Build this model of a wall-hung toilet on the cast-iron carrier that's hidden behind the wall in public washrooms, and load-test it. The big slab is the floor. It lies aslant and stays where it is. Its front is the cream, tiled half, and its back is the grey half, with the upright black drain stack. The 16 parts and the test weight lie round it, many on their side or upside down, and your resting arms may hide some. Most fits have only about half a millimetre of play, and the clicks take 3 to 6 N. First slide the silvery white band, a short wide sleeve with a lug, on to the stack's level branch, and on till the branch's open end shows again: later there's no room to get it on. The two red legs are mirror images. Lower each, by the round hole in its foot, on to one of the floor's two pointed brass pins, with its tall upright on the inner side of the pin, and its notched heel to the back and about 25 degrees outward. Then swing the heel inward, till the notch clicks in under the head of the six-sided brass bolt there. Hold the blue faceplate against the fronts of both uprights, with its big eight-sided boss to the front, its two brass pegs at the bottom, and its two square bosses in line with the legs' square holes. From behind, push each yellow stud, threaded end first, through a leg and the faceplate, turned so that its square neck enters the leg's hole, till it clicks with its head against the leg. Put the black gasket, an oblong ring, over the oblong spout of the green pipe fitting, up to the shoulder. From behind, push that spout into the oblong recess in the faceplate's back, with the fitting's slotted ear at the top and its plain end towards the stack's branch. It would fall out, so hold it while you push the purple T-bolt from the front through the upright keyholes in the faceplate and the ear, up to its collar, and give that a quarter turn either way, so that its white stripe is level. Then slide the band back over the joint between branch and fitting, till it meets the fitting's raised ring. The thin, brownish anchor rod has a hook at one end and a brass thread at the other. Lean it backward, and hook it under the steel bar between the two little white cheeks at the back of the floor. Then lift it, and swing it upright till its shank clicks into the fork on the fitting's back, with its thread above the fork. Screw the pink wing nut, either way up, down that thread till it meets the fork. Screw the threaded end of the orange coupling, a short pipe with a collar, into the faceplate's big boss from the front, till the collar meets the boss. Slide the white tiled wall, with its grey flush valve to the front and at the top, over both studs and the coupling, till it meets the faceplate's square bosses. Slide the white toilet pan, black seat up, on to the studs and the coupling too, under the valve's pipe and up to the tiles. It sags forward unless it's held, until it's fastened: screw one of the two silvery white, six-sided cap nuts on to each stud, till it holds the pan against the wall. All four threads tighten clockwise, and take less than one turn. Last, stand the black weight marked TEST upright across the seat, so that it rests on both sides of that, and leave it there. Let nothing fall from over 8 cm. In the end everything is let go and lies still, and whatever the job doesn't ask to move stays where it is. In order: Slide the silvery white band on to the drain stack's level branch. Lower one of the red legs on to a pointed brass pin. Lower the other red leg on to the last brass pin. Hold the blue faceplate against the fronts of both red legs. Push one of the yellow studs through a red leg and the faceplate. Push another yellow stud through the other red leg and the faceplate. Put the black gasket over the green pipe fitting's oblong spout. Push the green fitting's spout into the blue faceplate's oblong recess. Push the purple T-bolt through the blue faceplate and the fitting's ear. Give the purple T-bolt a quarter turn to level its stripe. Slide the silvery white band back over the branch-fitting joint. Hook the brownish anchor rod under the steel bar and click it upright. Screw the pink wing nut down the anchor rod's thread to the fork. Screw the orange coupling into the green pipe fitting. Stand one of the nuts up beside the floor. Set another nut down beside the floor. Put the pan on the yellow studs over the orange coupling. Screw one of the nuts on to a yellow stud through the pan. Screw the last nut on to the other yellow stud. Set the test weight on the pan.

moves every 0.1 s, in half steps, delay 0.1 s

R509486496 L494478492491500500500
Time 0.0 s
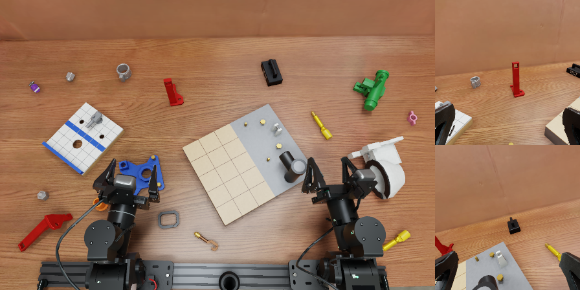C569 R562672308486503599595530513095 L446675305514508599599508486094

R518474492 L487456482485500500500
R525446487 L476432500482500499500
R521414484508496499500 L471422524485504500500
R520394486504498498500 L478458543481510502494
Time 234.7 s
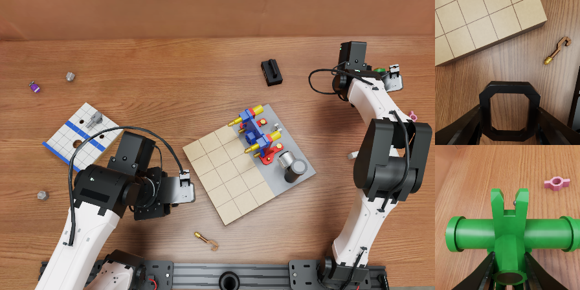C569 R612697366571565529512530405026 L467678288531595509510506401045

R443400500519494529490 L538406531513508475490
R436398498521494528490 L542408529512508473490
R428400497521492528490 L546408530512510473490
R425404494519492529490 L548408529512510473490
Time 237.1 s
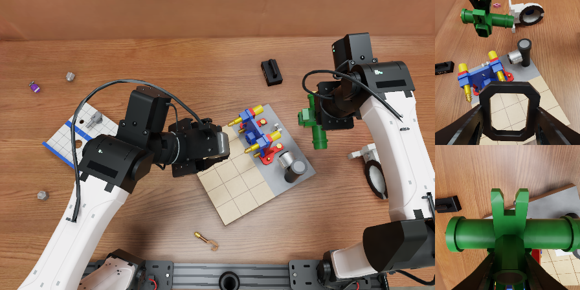C569 R558667331494597525506526404026 L496651306573565520511518402045

R430464472502492530490 L501496497
R425472466499492531490 L499496498
R417472458498490534490
R410470451496488539490
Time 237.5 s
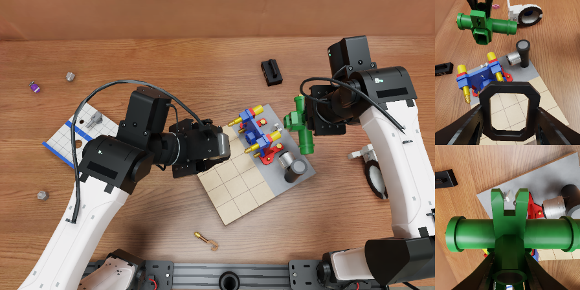C569 R548663326479594525506527404026 L497651306574565519510518402045

R408470447495488542490
R418476454494490540490 L501496502
R415476453494488545490 L501496502
R417476458494488545490 L501496502
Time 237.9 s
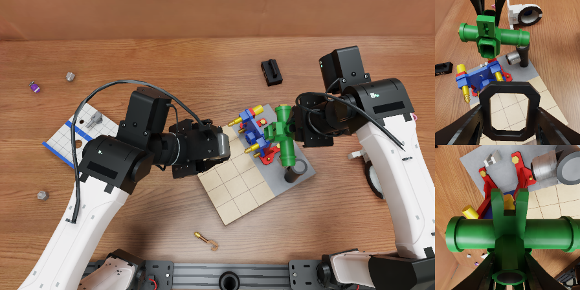C569 R537660318462590521507525403026 L497651306574565519510518402045

R428476462494488540490 L501496502
R432476467494488540490 L501496502
R438478469496488539490
R440478470495488537490 L501496502
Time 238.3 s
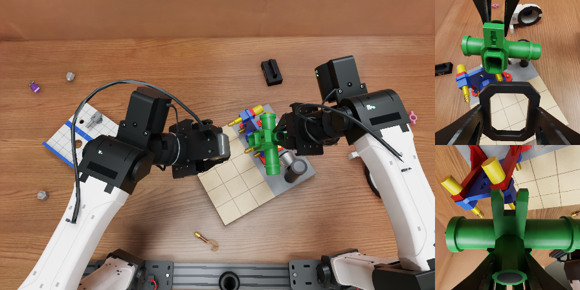C569 R529660313447583516507523403026 L497651306574565519510518402045

R448478473495488533490
R453478478496488535490
R456480480496488535490
R460478479496488535490
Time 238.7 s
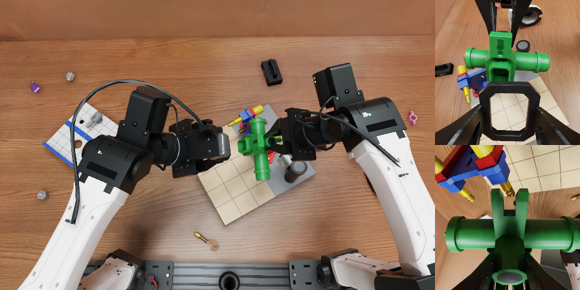C569 R524660310436576512508522403026 L497650306574565519510518402045

R462476480496488535490
R468476484498490529490
R469476485497488537490
R470478487496486546490
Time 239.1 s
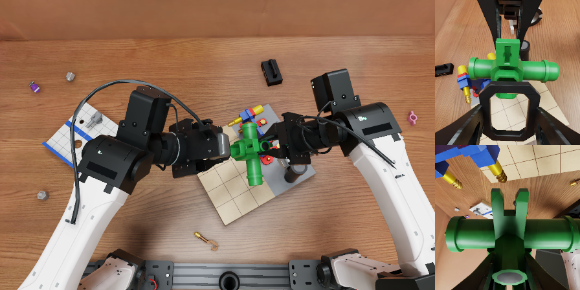C569 R520660308428569507509520402026 L497650306574565519510518402045

R475478489497486541490
R478474490499488531490
R480472494504490523490
R483478497503492516490
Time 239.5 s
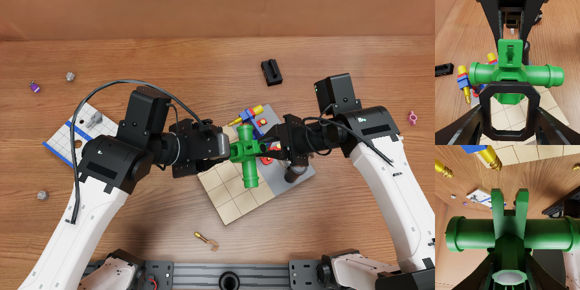C569 R518660307420560504509518402026 L497650306574565519510518402045

R486482498502494514490
R488482497501494513490
R490484498502494510490
R493490499501496508490
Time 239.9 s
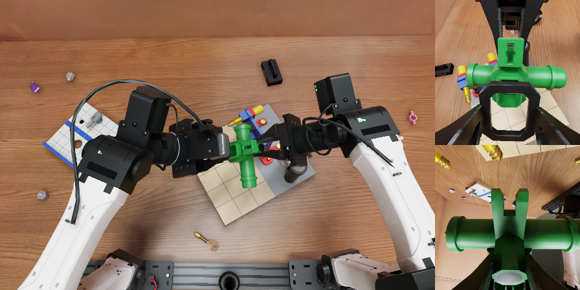C569 R517659306418556503510519402026 L497650306574565519510518402045

R496492500
R496496502
hold
hold
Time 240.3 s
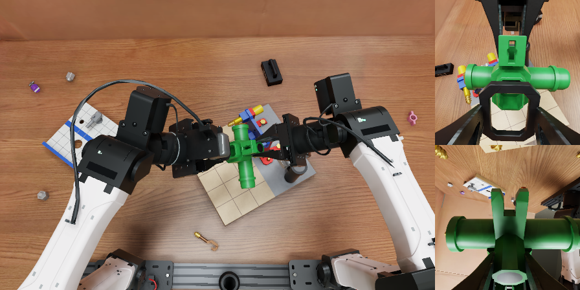C569 R516657306416554502511520403026 L497650306574565519510518402045

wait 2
L504504500501498502490
L512506501500496504490
L508506503500496504490
L506510508500494504490
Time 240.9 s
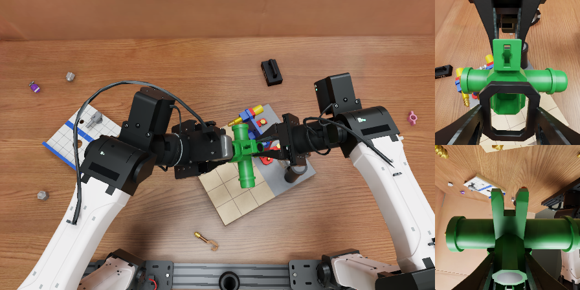C569 R516657306416554502511520403026 L498650305574565519508519402045

L505514511499494503490
L504514509
L506520508497494503490
L508524507497494503490
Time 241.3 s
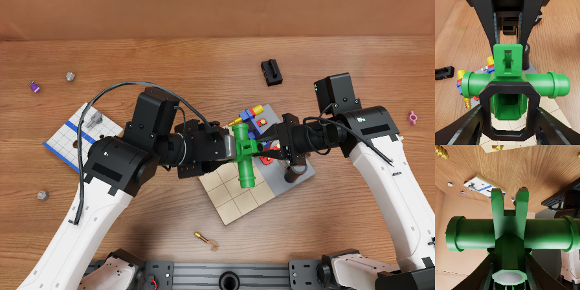C569 R516657306416554502511520403026 L500650306573565520508521403045

L505526506495496502490
L498530505493494503490
L497530503491494504490
L496530502491496504490
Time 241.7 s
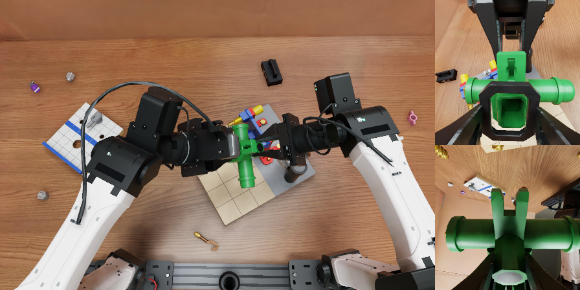C569 R516657306416554502511520403026 L501649306574564522509523403045

L496530500492496506490
L496528500492496506490
L496524500494496505490
L496516502
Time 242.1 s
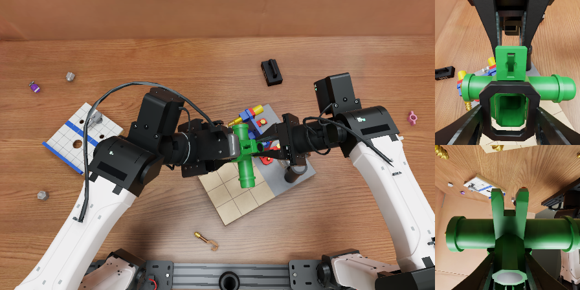C569 R516657306416554502511520403026 L501652306573565521510520403045

L498508501
hold
hold
hold
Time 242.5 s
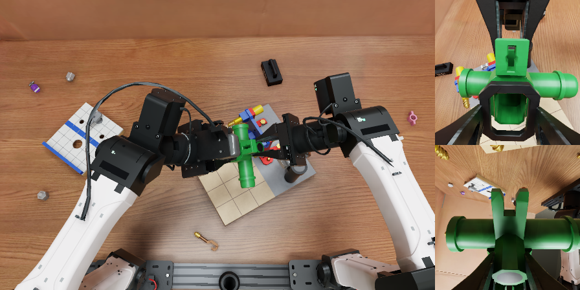C569 R516658306416554502511520403026 L500653307572566521510519402045

L502502499
L504504498
L506506499
L507506501
L506504504
L506506504
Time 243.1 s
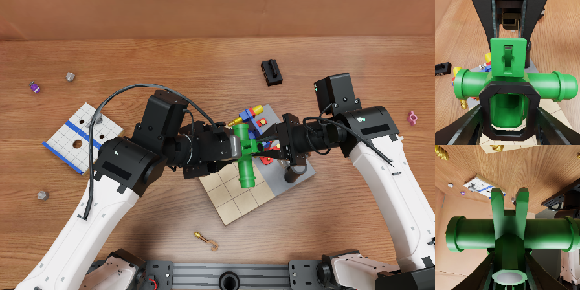C569 R516658306416554502511520403026 L501654306572567520510519402045

L506506504
L508506503
L505504502
L504502500
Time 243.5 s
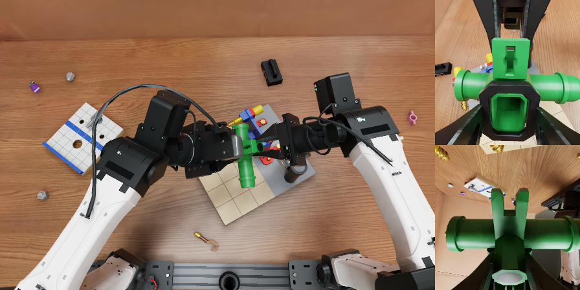C569 R516658306416554502511520403026 L502655307572567521511519402045

hold
hold
L504502500
L506504499
L507506501
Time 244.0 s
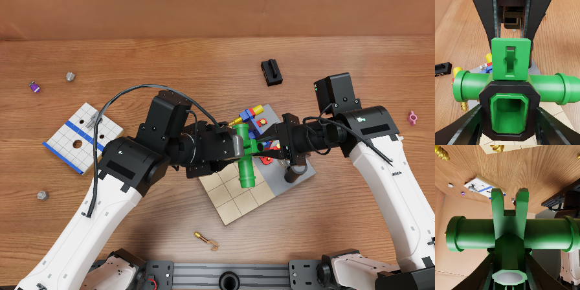C569 R516658306416554502511520403026 L502655307572567521511519402045

L507508501
L506508499
L504506498
L502504499
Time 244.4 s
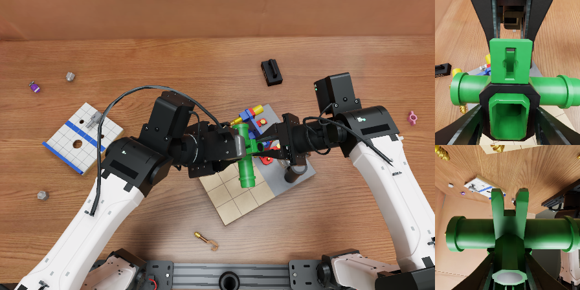C569 R516658306416554502511520403026 L503656307572566521511520402045

hold
hold
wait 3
L501502497500500500514
L501502497500500500514
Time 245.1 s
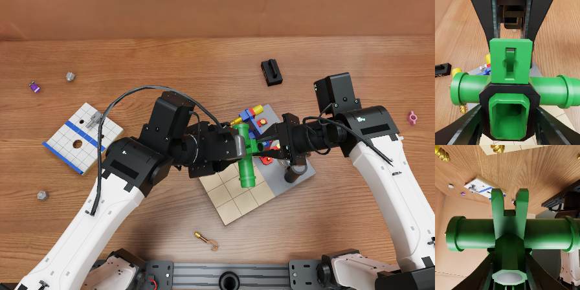C569 R516658307416555502511520403026 L503656307572566521511520403045

L501500497498500501512
L497494503
L498492505
L497492503
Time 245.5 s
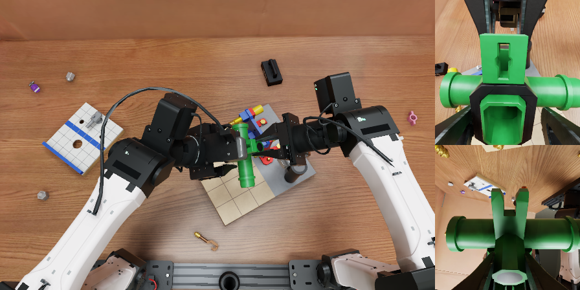C569 R516657306416554502511520403026 L504658307572567520510518402057

L483478501
L466464498
R503504501 L455448494
R503504501 L451434489508502494500
R503504501 L470436492513506490500
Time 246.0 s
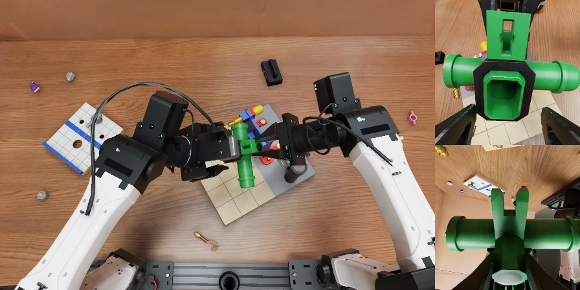C569 R516657306415553501511520403026 L498657305568571518512513402057

R503504501 L489446496517508488500
R503504501 L500464496514508492500
R503504501 L501472497510506493500
L499474498508504494500
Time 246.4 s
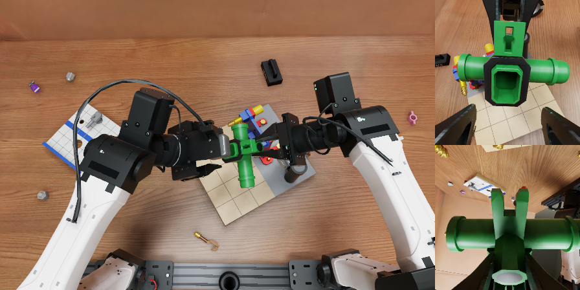C569 R516657306416554502511520403026 L495653305570569519512515402057

L499474498508504494500
L499476498506502495500
L500484496505502496500
L501492497
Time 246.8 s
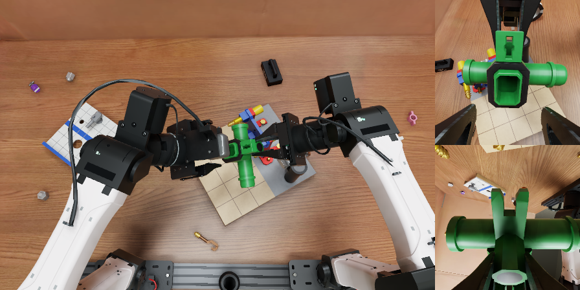C569 R516657306416554502511520403026 L495650305572567520510518402057

hold
hold
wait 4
R505476502500496491490 L494504505499484498500
R509450505501492482490 L488508508498470496500
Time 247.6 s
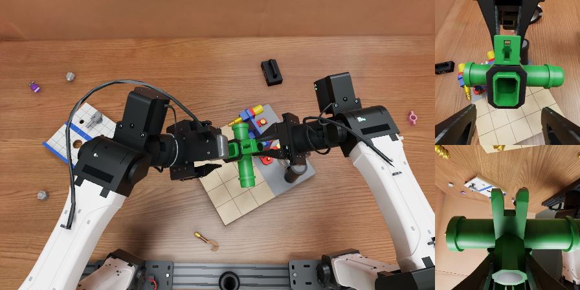C569 R516657306416555501511519402026 L496649305573566521510519402057

R517428528519490478490 L466518513496454495500
R525424546537490481490 L447536519489446496500
R531444543547490483490 L428548530485442496500
R532462541550492484490 L416554538485442496500
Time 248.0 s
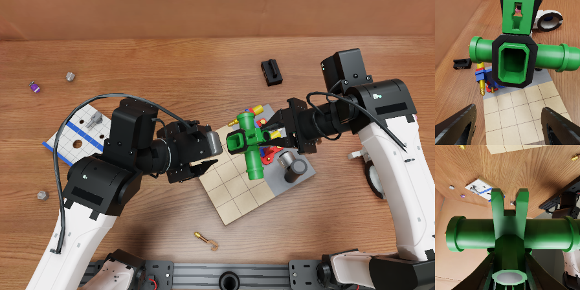C569 R519646309421562503515523404026 L491647307571560537529522407057

R520480526536492488490 L438546528486458498500
R519482522534494489490 L439544525488464499500
R519478522537496490490 L434544528489464496500
R519474522540496491490 L427546529490464498500
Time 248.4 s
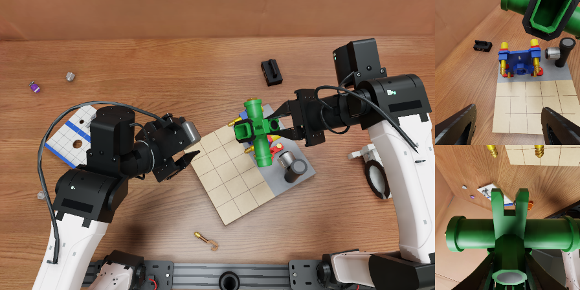C569 R523644315425565512519538409026 L480651312563559550550518416057

R521472517540496491490 L427546529491468495500
R521476512540498491490 L427546529491470495500
R522482514538498492490 L425548528490470493500
R517494503525498491490 L452540515491480495500
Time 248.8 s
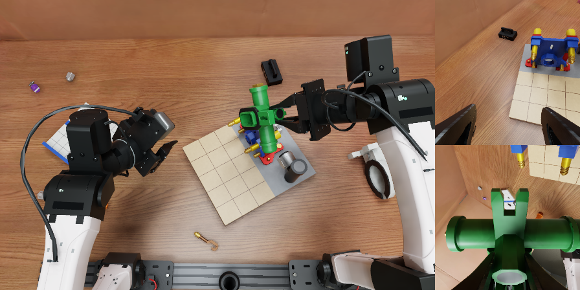C569 R525640320426563524520555419026 L466655317553558561566516427057

R516502506522498490490 L453542517493482494495
R518504511526500488490 L446544522492482493495
R522502514532500488490 L431552527490476492500
R519502507524500489490 L453548517489484494500
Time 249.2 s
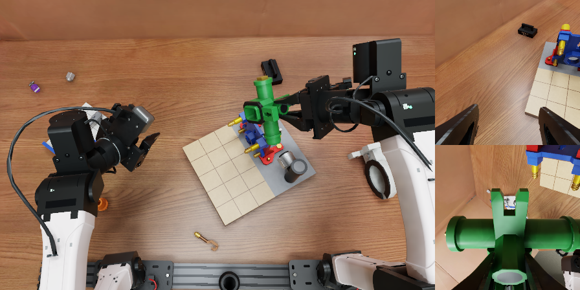C569 R528640323428561533521565427026 L455657322546556569576515436053

R523506512522502486490 L453548517490484493500
R530512524523504483490 L445548523492482493500
R539516533526506480490 L431556527490478492500
R531514521518504481490 L455552516488486492500
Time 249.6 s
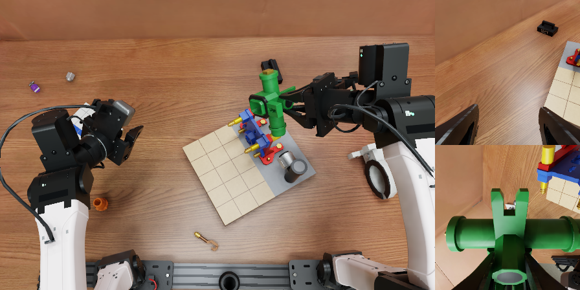C569 R531640327431560541523572434026 L445660326539555574583514445053

R533526525512504477490 L455550516490486492500
R538538535506504475490 L446548520491482491500
R549554550504508470490 L432556524491478491500
R540550545502506475490 L454554514489484490500
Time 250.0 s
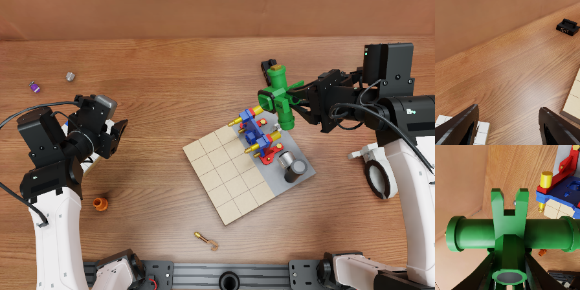C569 R536643331437563545527573437026 L435663331533554577588513454053

R537552543500504476490 L454554514489484490495
R535556539498504477490 L447552519491482489495
R538570544496504476490 L432556524489476490500
R531558534495504478490 L452550515489482490500
